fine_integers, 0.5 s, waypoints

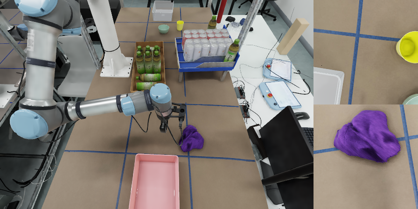R 446 -709 250, 9 12 -99, -14 -98 -13, 77. L 478 747 265, -1 1 -100, 11 -99 -1, 78. Camera 436 -1129 1015, -5 58 -81, 100 5 -3
44616,-70866,25036,-30050,2152,-1304,7703,47762,74683,26469,-31302,-1665,171,7805

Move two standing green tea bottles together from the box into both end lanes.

41556,-49239,31323,-27392,9370,-44,6055,43512,51111,31759,-31260,-10112,635,6037
